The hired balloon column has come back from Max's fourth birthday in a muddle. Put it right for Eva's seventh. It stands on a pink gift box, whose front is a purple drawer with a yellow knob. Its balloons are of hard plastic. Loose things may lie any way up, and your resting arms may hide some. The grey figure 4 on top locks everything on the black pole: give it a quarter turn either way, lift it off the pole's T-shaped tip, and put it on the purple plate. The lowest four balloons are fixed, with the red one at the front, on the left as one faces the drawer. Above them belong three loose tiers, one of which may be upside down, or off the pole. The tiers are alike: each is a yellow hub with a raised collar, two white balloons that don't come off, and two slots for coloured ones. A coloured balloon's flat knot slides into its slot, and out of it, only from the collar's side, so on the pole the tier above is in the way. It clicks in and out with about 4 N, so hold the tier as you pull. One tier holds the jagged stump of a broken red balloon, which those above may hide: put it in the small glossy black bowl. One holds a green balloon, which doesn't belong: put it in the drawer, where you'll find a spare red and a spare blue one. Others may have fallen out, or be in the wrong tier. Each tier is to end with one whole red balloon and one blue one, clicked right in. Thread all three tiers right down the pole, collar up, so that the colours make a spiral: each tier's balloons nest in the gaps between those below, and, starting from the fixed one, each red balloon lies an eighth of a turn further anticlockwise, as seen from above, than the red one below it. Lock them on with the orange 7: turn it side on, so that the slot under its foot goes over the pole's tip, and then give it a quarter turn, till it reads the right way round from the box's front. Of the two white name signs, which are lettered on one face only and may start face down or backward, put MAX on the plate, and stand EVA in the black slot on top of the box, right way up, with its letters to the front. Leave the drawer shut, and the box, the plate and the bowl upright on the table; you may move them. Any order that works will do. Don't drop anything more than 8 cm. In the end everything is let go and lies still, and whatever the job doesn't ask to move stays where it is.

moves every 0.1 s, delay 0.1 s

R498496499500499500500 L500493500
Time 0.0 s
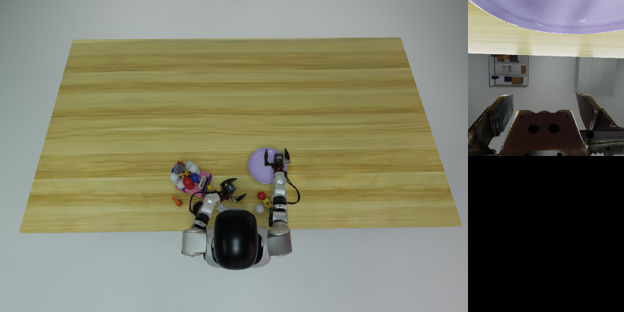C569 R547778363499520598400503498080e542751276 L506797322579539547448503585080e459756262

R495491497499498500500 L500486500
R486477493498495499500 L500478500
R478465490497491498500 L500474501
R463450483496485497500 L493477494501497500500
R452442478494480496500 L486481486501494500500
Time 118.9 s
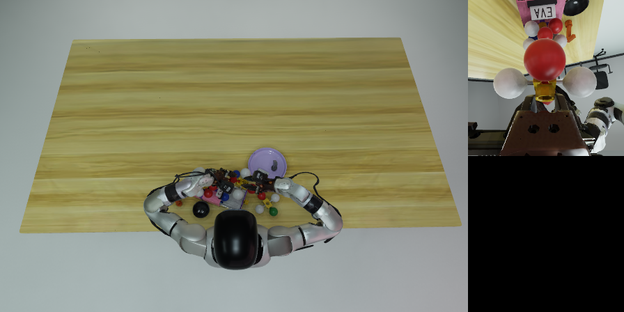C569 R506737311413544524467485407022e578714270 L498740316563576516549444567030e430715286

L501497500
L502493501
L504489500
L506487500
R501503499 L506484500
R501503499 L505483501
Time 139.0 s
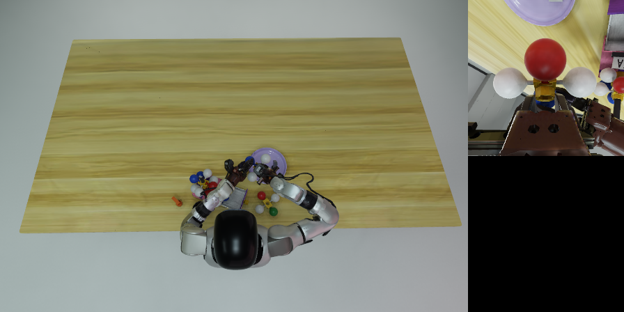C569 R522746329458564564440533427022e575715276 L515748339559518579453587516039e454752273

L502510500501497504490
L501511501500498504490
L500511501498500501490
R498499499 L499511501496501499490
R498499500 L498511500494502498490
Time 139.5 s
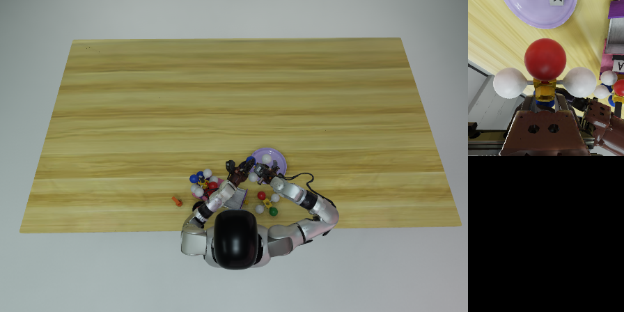C569 R522746329459565564440533427022e575715276 L516749339558516580452586517039e456752273

R498498500 L497511500494502498490
R498498500 L497510500496501499490
R499498500 L498509500497500501490
L497507499497500502520
L497505498497500502520
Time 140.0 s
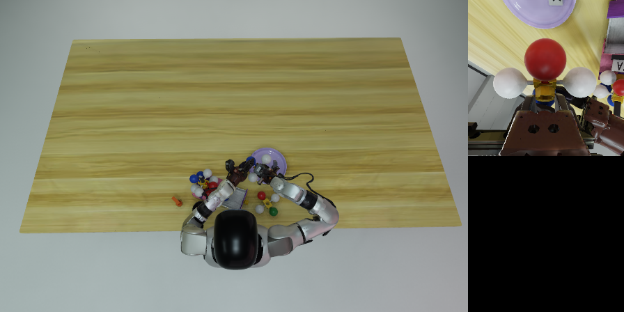C569 R522746329458565563440532427022e575715276 L515750340559517579455588514041e455752272

L495502492498500501516
R504499504 L499495484500503499500
R504500504 L495492476501504499500
R504500504 L492490471501504500500
R502499503 L489486477504504505500
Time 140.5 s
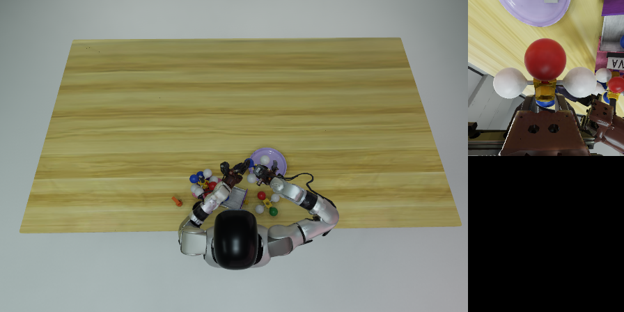C569 R521746328457565562441531426022e575715276 L509751337555521581452587510057e451752270

L489479487508504509500
L481471502515502519500
L474468510519500527500
R496498498498498500490 L463469512521496536500
R491494497497495500490 L456474509521493539500
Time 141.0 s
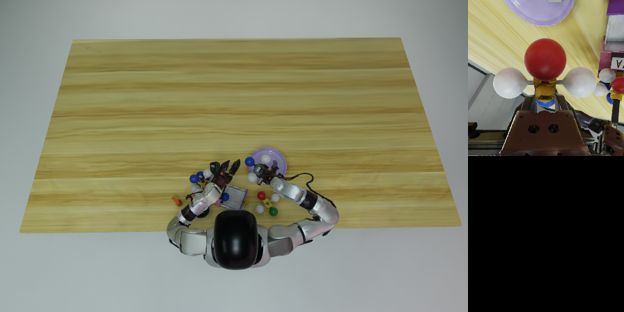C569 R521745329458564564440533427022e575714277 L496742338547520586430568522057e440746269

R475484494495487499490 L451483500518490540500
R463478490492481499490 L448490492516487538500
R446477486489472498490 L444500478512485536500
R438481482485467496490 L440506468509484535500
R430490483485462495490 L442510459505485531500
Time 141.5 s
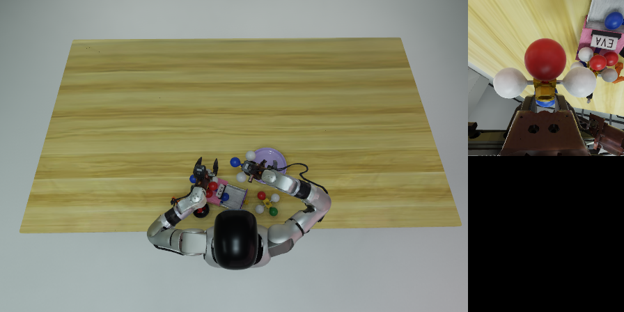C569 R501733325438569539471526408022e563709290 L466740334510519598401506510057e427732261

R431498487485462494490 L447512455503486527500
R431513489486462495490 L452515451499488523500
R432519492488463496490 L454517450497489520500
R448525495491471496490 L461517453496492516500
R462523500494478497490 L465518457495494513500
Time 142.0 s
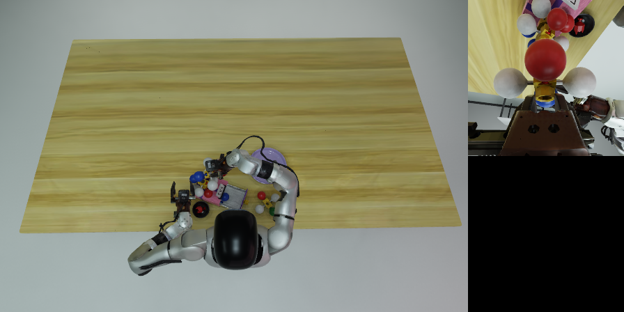C569 R470735319434574488525506403022e539704303 L442749314483522596405472489057e422717242

R480517504497488498490 L476515469495497509500
R488511503498492499490 L484513477495498506500
R497504504500497499490 L494509488496500503500
L498508492496501501500
L501506495497501500500
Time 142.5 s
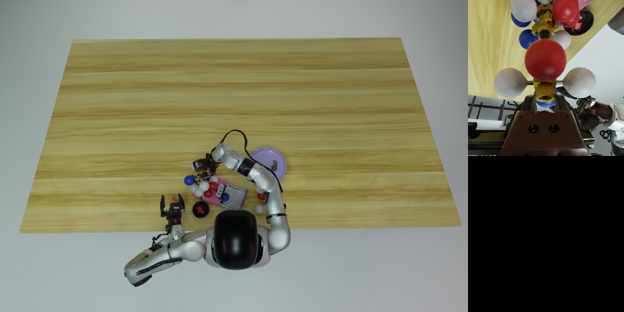C569 R462741320438574474540502408022e524707303 L432753303474522594409462484057e423710236

R500499497 L502507495496501500500
R500499497 L502508495496501500500
R500499498 L502508495496501500500
L502507496497501500500
L501505497
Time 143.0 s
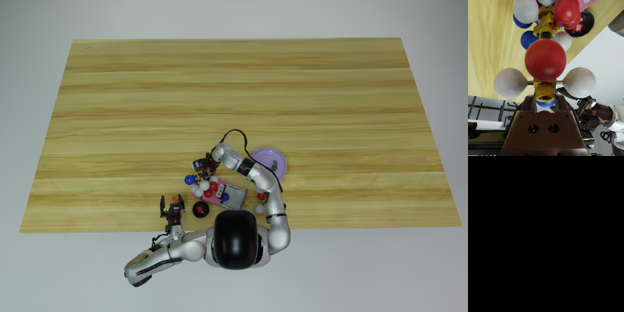C569 R462741320438574474541502409022e524707303 L432754303475524594409461486057e423710236

L501503498
hold
hold
hold
hold
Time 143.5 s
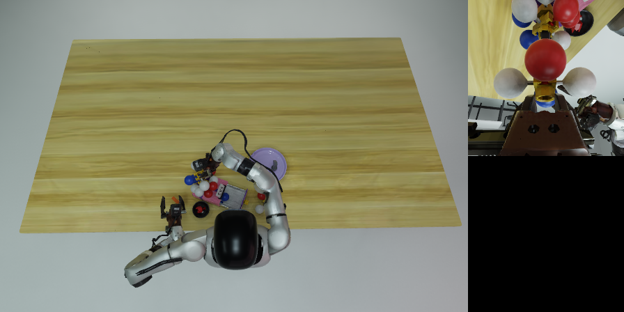C569 R462741320438574474541502409022e524707303 L432755302475525593409461486057e423710235

R500502500499500500508
R499504499498500500500
R499507499
R499510499
R499513500
R499514500
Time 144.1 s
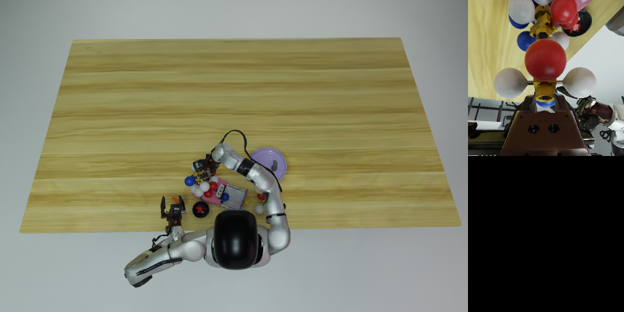C569 R462743319438574472541500409022e524708303 L433754302475525594409461486057e423710235

R500515501
R500516500
R500518499
R499520499
R499522499
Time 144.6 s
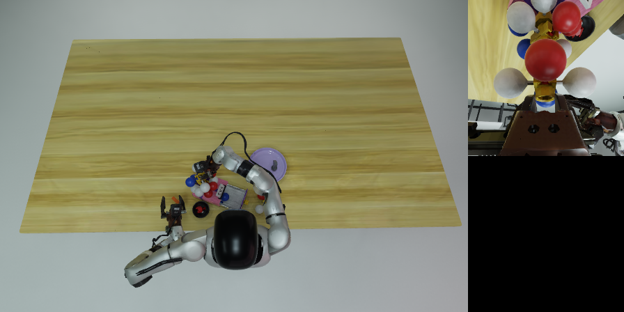C569 R462749320438573473540500408022e523711302 L433754302475525594409461486057e423710235

R500524500
R500524500
R500525500
R500523500
R500521500
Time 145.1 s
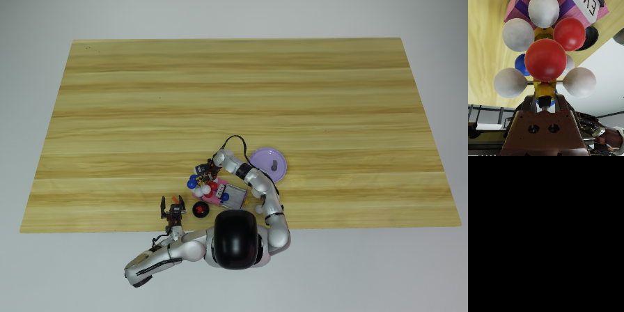C569 R461759320438573473540500408022e522716301 L433754302475525594409461486057e423710235

R500514499500500500514
R501508499500500500514
R501505499500500500509
R501505499
R501505498
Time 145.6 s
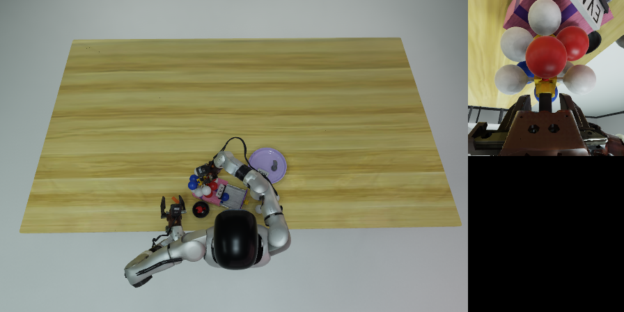C569 R461762320437573473540500408036e520719300 L433754302475525594409461486057e423710235

R501505499
R501504498
R501502499
hold
hold
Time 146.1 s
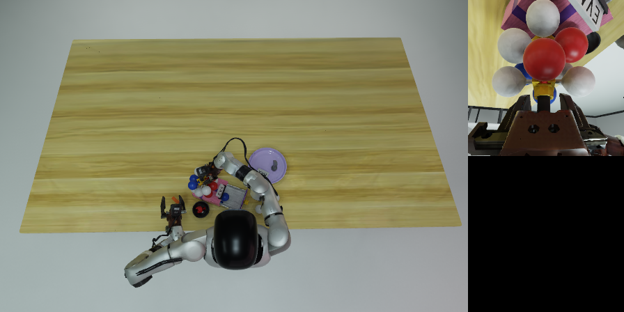C569 R461763320437573472540500408036e521719301 L433754302475525594409461486057e423710235

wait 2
R506493503
R512485506
R516480507
R514477504499500502500
R518485503498506506500
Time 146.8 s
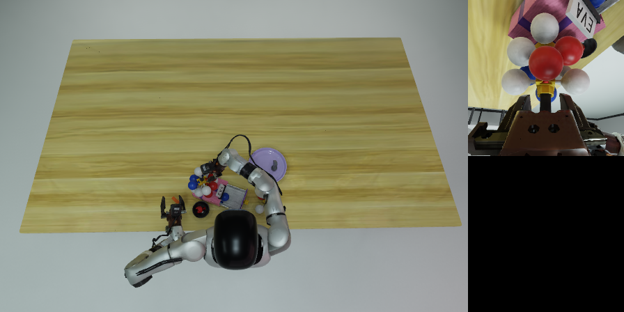C569 R467759323438574474539500408036e527718301 L433754302475525594409461486057e423710235

R522493501497510509500
R535506496495521514500
R544513493494530517500
R553519487495536515500
R552519484496537513500
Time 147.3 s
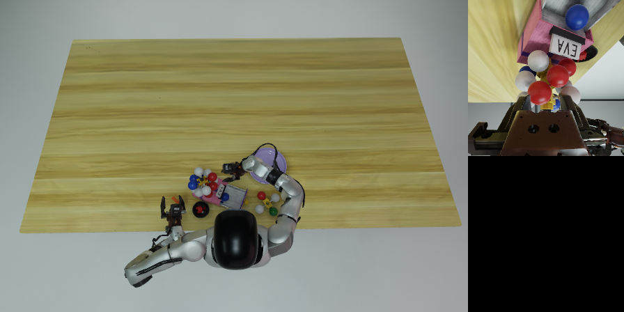C569 R490767322422563498499496400036e554724293 L433754302475525594409461486057e423710235

R553520481497536507500
R554520481498536504500
R555520477498534498500
R556522474497533495500
R556522470496530490500
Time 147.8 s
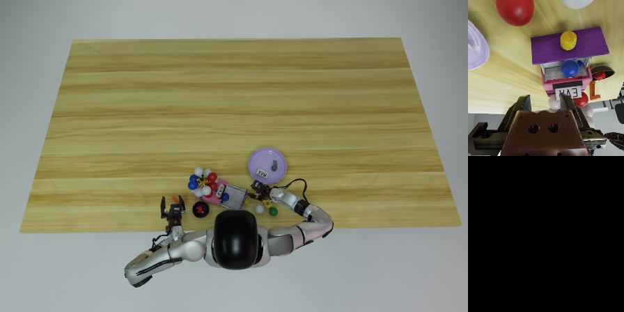C569 R519781310435567536445491417036e575726269 L433754302475525594409461486057e423710235

R556523467495528487500
R547522469494523486500
R539523470493519487500
R524520480495512491500
R515518487496508494500
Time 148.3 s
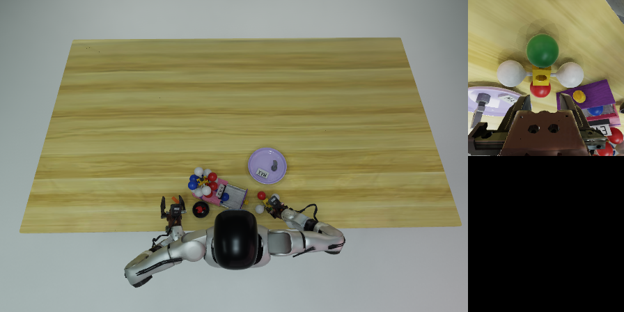C569 R538791296464581547420499441036e579720258 L433754302475525594409461486057e423710235

R507512494498504497500
R504507494498502498500
R502504494
R500503494
R500503494
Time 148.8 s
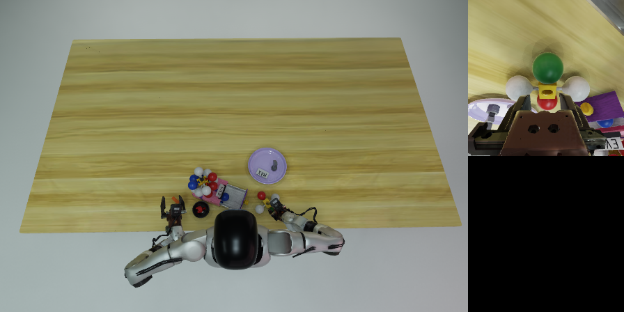C569 R540794296468582548418501443036e579721257 L433754302475525594409461486057e423710235

R499502494
R499502496
R499501498
hold
hold
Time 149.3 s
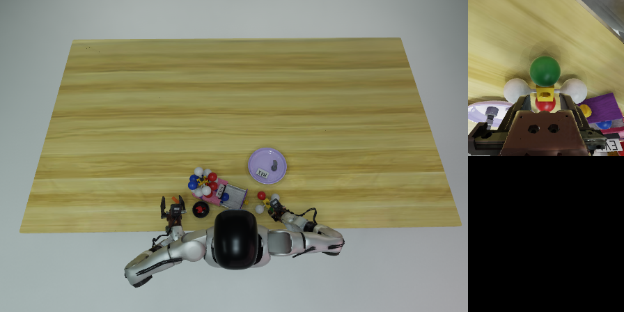C569 R540794295468583546417500444036e578723257 L433754302475525594409461486057e423710235

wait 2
R497507503
R495515507
R495520510
R497520510
R500513507499500498464
R503506503499500498464
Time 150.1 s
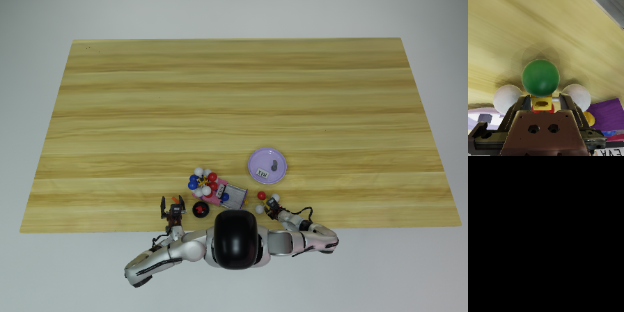C569 R537800298467582547417499444030e577728258 L433754302475525594409461486057e423710235

R503502500499500499475
R502502500499500499475
R503502500499500499475
R503502500
R503502500
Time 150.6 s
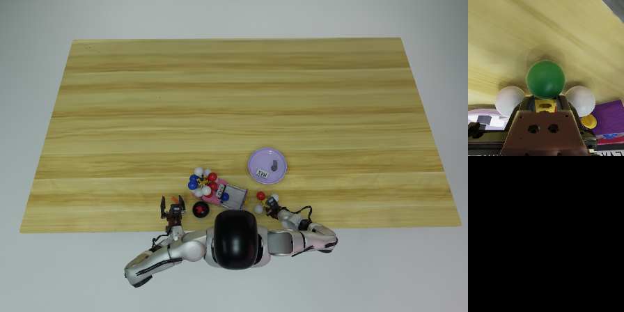C569 R537801299467582546418499443025e576729259 L433754302475525594409461486057e423710235

R503502500
R502502500
R502502499
R502502499
R502502499
R502501500
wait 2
R502501500
R502501500
R502492500 L504498501501504503482
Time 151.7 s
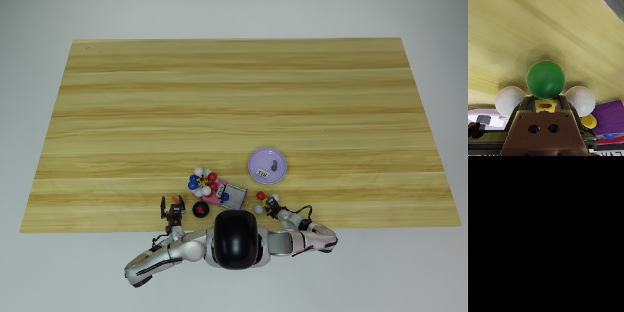C569 R537801299467582546418499443025e577728259 L433754302475525594409461486057e423711235

R502483499 L508497502503508506482
R496471500498500507490 L518493503508517514490
R485461505498500516490 L526491504511524519500
R475453509494499529490 L534489504514531525500
R468448511492499538490 L539489504515534528500
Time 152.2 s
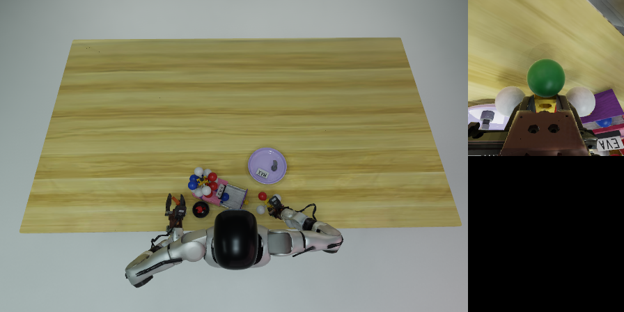C569 R537791297458582540419486443025e579722259 L440751304497509600417444502040e423712236

R466444513490499544490 L541489504516536529500
R467444514489500546490 L542490503515537530500
R469444514489500547490 L541490502515537530500
R470444514489500547490 L541490503516536530500
R471445512488499547490 L540489504517536530500
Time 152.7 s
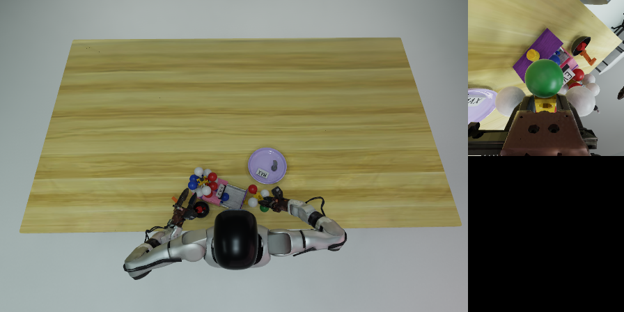C569 R524773300417549528444434450025e579719261 L457745306545494589452415519040e421713242

R473446513488499547490 L540490503517535530500
R474447513488500547490 L539492503517535530500e496499522
R476447513488500546490 L539492503517535530500
R480452512489500542490 L539493504516535530500
R483456511491500538490e482534500 L539496503514534531500
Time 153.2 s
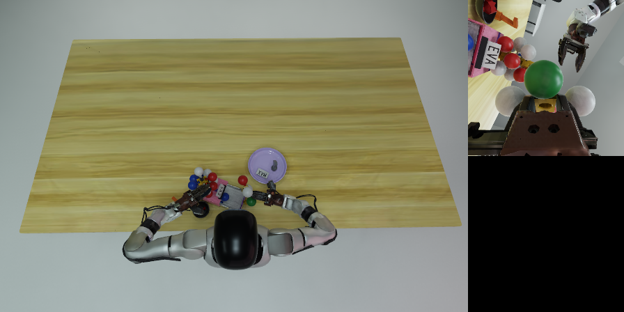C569 R511753304403489523502406466025e575729265 L477739308587502549501400503040e420713253

R489466509494501528490e483530495 L536499502512530528500
R494472508497501521490 L533502501510527525500
R500480507501501511490 L526506501506519519500
R501486505501501507490 L520506502503512513500
R502489504502501504490e496506496 L509505502500504507500
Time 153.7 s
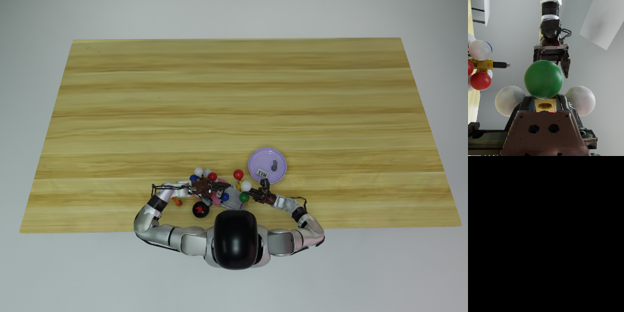C569 R506744306411462526532409475025e569739264 L495738308595531510533409474040e423719270

R501490504502501503490e496506496 L503499503
R501492503503501502490 L499497503
R502492503503501502490 L499494503
R501493502503501502490 L499493504
R500494501 L500493504
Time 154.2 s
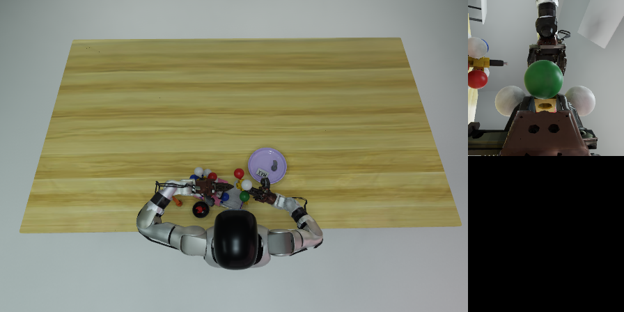C569 R506743307412460526534409474025e569740263 L496739308594534508535410474040e424720273

R500496500 L500494504
L499496503
L499497502
hold
hold
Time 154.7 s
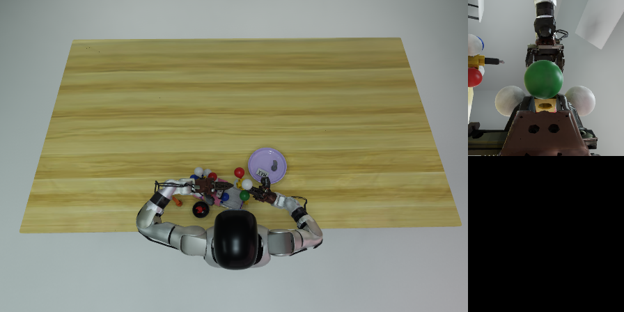C569 R507741307413459526534410473025e568741263 L495738309594533509534410474040e424720273

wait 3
L505502500502498498500
L509504499503496497500
L513506500504495497500
L516505502504496498500
L516505503502497499500
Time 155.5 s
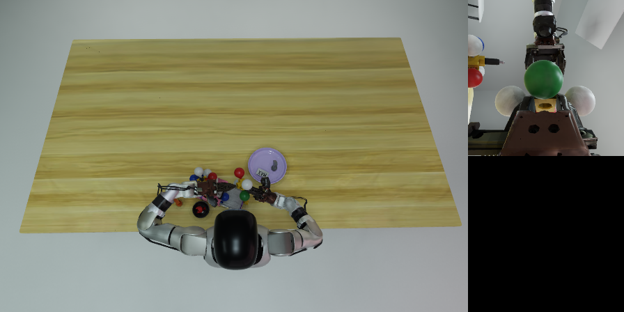C569 R506742307413459526535410473025e568741263 L499738309595528515531409472040e424723272

L515507503
L509507501500500501460
L505505500500500501460
L502503498500501501475
L502502498500501500479
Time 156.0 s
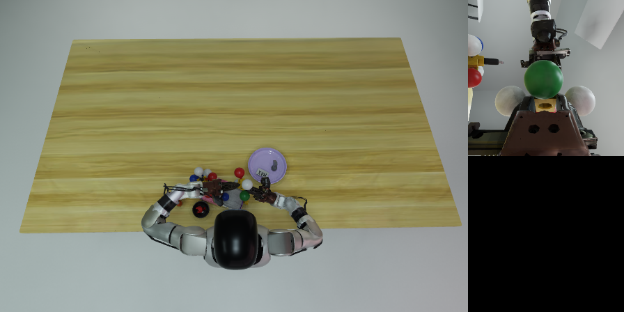C569 R507741307413458526535410472025e568741263 L503740310594528517532409472022e426726273

L502502498500501500479
L502502498500501500479
L502502498
L502502498
L501501497
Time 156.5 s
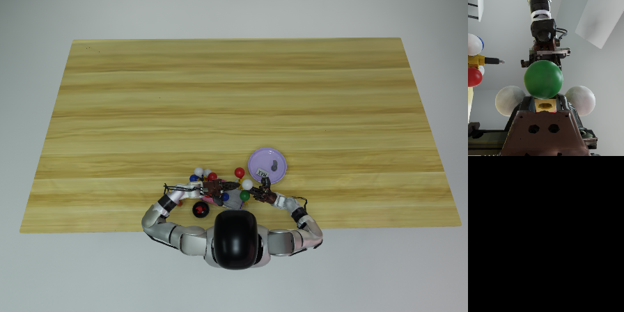C569 R507742307413458526535410473025e568741263 L503740310594528517532409472022e426726273

L501501497
L501501497
L501501498
L501501498
L501501498
L501500498
L501500498
L501500498
R499500500500499500514 L501500498
R499500500500500500511 L501500498
R507503498500500500509 L501500498
R517507497e500503490 L500498502
R522511496500500499522e500503489 L499498502
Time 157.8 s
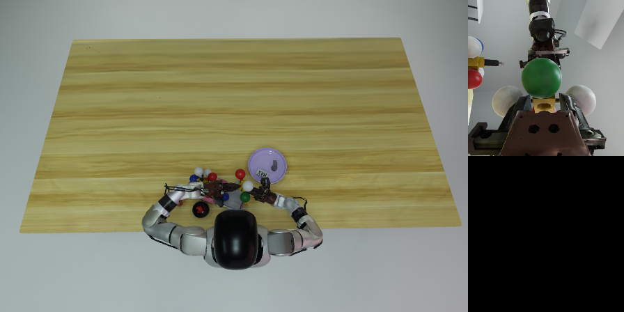C569 R507742307413458526536411473035e569741263 L503741309594529515532410472022e426726273

R523512496500500498521 L499498502
R515509495502496497511 L498498503499500498490
R508508492503492495500 L498499504498502496490
R505508488505485491500 L498500503498502497490
R506510485506480488500
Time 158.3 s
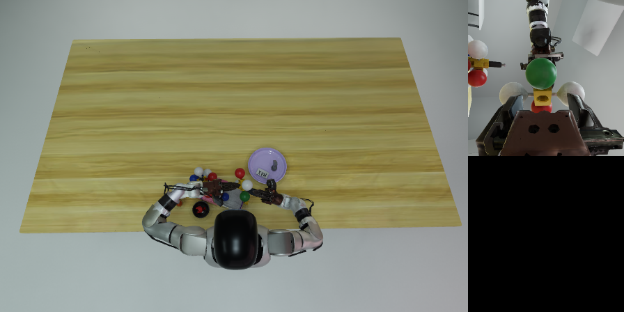C569 R513744303410460515535411472056e569740263 L503740310596526514529408473022e426727274

R506509488505483489500
R506509491502488491500
R505507495500495494500
R504505498499498496500
R503503500
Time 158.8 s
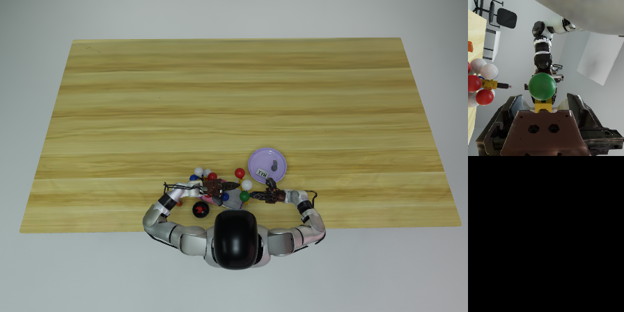C569 R514746299405469496531409473056e570736268 L503741309596526513529408474022e426727274

R503503501
R503502502
R503502502
R502502501
hold
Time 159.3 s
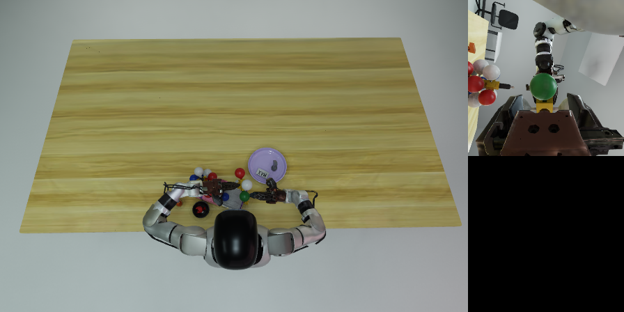C569 R515746299405470496530408474056e570736268 L503741309596526513529408473022e426727274

hold
hold
hold
R495500499501499502500
R489499498502498504500
R485498498502498504500
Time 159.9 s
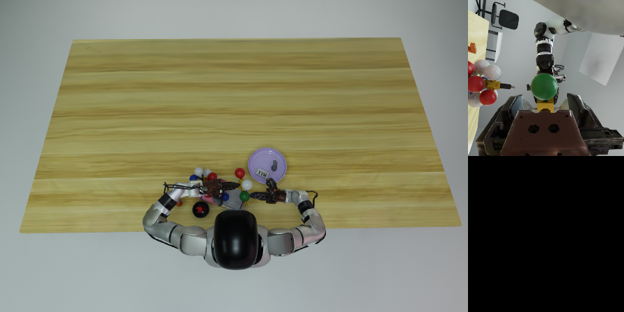C569 R514747299405470496530408474056e570737268 L503741309596526513529408473022e426727274

R484496498501498503500
R484495498
R485493498
R490494498500500502460
R494495499500500502460
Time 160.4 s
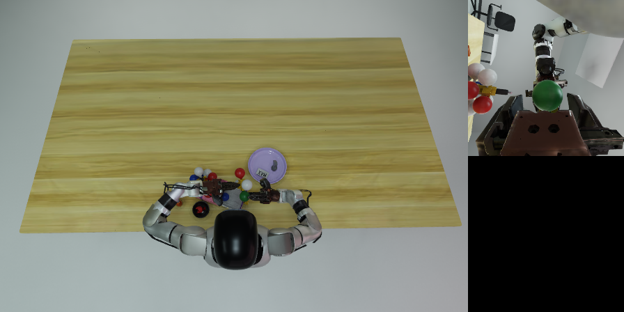C569 R508746299406468493533409473049e568739269 L503741310596526513529408473022e426727274

R497497500500500501460
R498497500500500501462
R498497500500500501462
R498497500500500501462
R498498499
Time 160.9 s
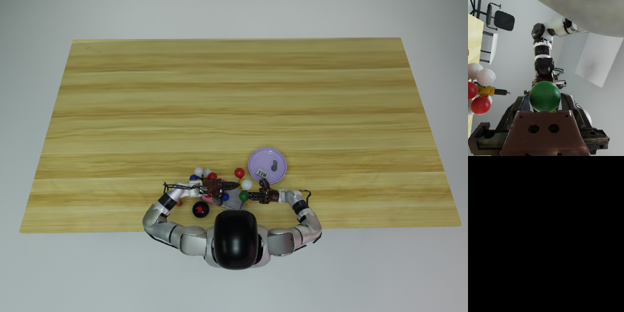C569 R508745299406468494533409473039e568739269 L502741310595527514529408473022e426727274

R498498499
R498498499
R499498500
hold
hold
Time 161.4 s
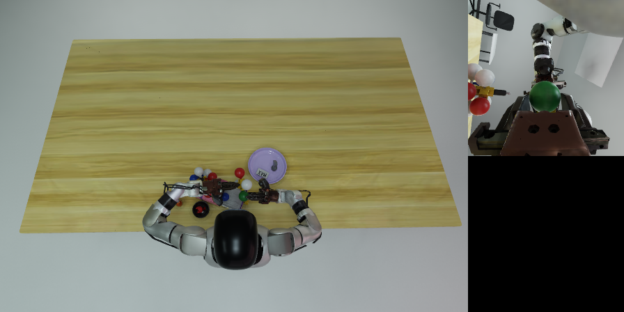C569 R507745299406467494533409473039e568739269 L503741310596526514529408474022e426727274

hold
R496498499
R492497497
R489497496
R487496495
R490498495
R490499494 L498502502
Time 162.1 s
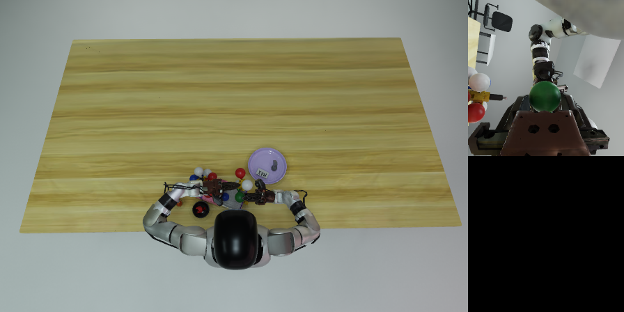C569 R503744297406466493534410473039e567740268 L503740309596525513528408473022e426727274

R494503488501500498490 L498502502
R498508483502499496490 L498501502
R505517482508497487490 L493499503499496497490
R508526483513494479490 L487498504498494493490
R510536486519491469490 L474492506495487483490
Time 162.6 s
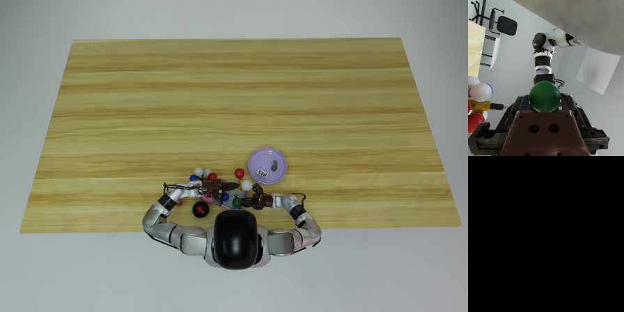C569 R501746291404474489528409469039e568740266 L502741309596524514527407476022e426727272

R510542489523489464490 L464487508494482476490
R509546495525488460490 L457484510493479472490
R507548499526488459490 L456479511495479470490
R505549506526488458490 L464482510496483476490
R505551510526489458490 L472486507497487483490
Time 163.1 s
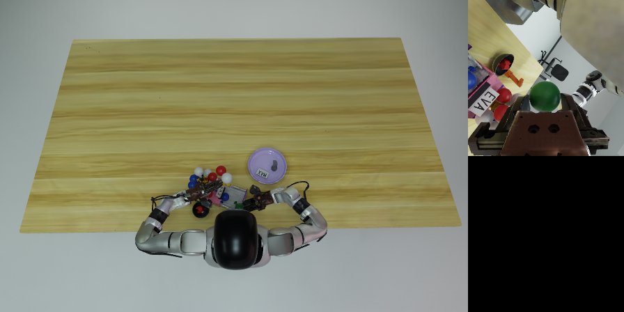C569 R503762289409533474489421439039e570733272 L486737312592494539496400493022e422726259

R502551517525489458490 L485490504499493491490
R502552522525489457490 L493495502500497496490
R500552528525490457490 L498497501
R502554532525492458490
R503548532521494464490
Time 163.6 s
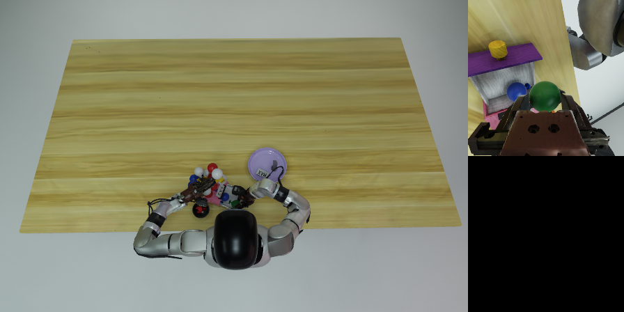C569 R497783298455588484470469410039e555735288 L480734314587485547485401494022e422725256

R506542532517496470490
R509536524511500480490
R510533516507501489490
R510526511504502495490e497500501
R506521507503501497490e498499501
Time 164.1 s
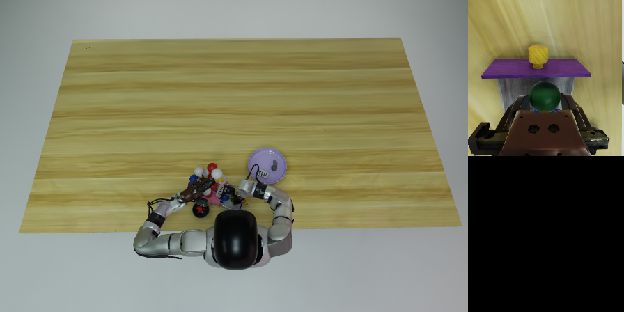C569 R498797305480598496468490406039e540737294 L480734314587484548485401494022e422725256

R504512505501501498515
R505507504501501498515
R508506502500501497512
R506503503
R506503504
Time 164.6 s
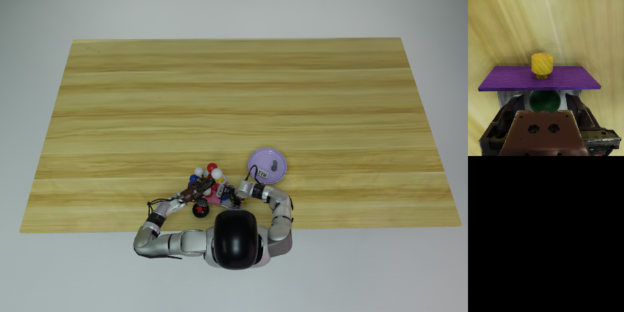C569 R498800306480598496469490405052e540736294 L480734314586484548485401494022e422725256

R505502504
R505502504
R503501503
R502501502
R502500502
